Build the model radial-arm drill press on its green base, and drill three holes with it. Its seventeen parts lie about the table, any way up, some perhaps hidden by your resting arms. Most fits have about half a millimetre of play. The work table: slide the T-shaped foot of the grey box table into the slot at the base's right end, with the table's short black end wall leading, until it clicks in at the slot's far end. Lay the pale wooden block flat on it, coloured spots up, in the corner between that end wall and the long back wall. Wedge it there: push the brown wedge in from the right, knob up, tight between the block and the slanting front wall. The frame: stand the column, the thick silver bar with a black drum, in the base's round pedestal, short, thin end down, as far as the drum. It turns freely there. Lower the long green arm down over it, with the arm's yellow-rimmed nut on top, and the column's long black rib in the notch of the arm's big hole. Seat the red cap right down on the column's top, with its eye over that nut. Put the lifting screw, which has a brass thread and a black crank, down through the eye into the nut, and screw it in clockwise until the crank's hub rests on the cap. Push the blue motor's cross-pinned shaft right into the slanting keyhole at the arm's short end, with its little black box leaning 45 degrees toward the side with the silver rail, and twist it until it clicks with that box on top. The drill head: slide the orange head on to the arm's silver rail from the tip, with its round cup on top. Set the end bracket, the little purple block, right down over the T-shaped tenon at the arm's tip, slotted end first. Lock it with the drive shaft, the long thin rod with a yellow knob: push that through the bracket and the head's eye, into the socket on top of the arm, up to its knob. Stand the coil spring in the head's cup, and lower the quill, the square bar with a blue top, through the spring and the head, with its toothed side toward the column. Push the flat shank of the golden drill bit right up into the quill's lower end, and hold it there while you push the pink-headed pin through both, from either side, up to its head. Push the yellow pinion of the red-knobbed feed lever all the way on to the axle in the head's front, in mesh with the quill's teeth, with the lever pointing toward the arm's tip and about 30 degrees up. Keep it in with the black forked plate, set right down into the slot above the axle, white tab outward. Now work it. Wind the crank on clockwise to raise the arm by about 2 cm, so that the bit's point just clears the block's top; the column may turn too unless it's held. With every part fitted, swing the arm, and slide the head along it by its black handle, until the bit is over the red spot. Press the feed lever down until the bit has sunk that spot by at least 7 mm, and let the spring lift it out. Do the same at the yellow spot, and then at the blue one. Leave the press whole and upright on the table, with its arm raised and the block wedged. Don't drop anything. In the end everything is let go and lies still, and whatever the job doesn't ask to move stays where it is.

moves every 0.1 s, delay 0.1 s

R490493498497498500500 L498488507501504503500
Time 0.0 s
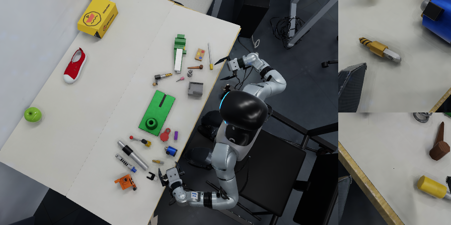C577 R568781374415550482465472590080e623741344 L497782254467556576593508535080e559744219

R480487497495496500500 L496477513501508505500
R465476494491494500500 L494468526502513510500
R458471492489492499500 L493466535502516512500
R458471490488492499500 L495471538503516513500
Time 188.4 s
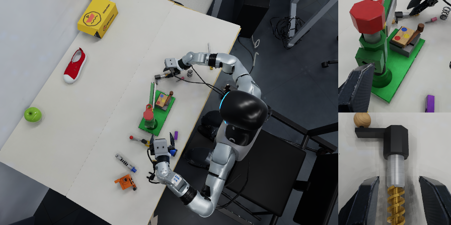C577 R497783372425563481476501597034e569737365 L492735286495544590599495509066e532721216

R494507494
R495507496
R495507496
R494507495
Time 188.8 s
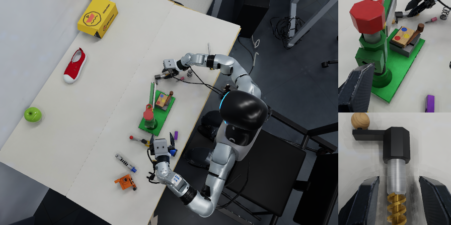C577 R495785371425563481476501597034e567738364 L492735286495544590599495509066e532721216

R494507495
R495507495
R497505496
R499503496
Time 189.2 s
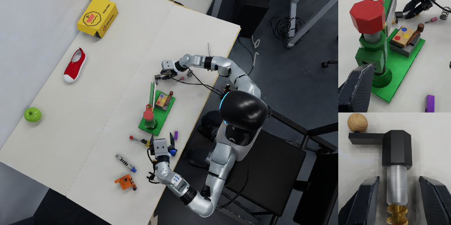C577 R493787371425563481476501597034e565739363 L492735286495544590599495509066e532721216

R500502496
R499501495
R499501495
R499502496
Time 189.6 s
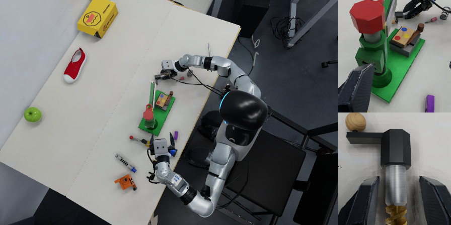C577 R493787371425563481476501597034e565739362 L492735286495544590599495509066e532721216

R500501496
R500500498
hold
hold
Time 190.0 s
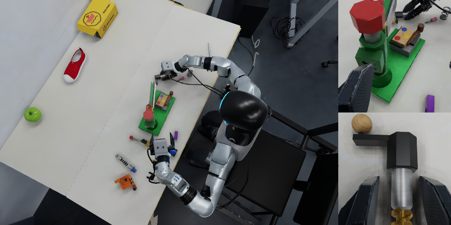C577 R493787370425563480475501597034e564739362 L492735286495544590599495509066e532721216

hold
R500501501500500500466
R500501501500500500466
R500501500499500500480
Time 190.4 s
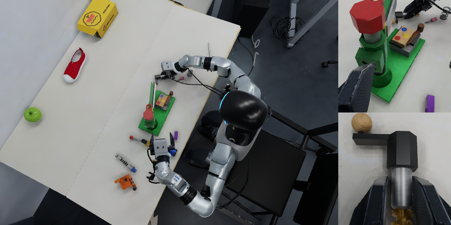C577 R493787370425563480475501597016e564739362 L492735286495544590599495509066e532721216

R500500499500500500485
R500500499500500500485
R500500499500500500485
hold
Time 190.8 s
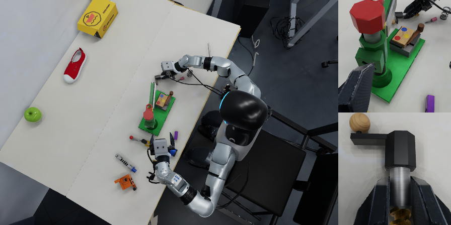C577 R493787370425563479474501597016e565739362 L492735286495544590599495509066e532721216

hold
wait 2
R502488499500501502490 L502495499503504498472
R503475498499501504490 L504490498505508497472
R508468490498503511490 L507485499507513496483
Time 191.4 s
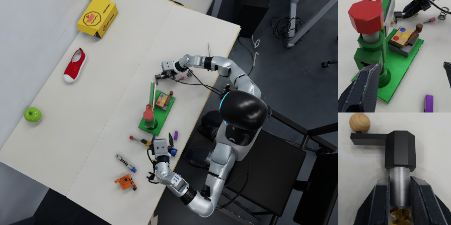C577 R495785371424563481476500597016e568739364 L492734286499542591600493505041e531720217

R510468480496504517490 L509483501509516496500
R513471475496504522490 L511485506509518495500
R509467475496504525490 L512487510510519494500
R509467477497505526490 L513492515509520493500
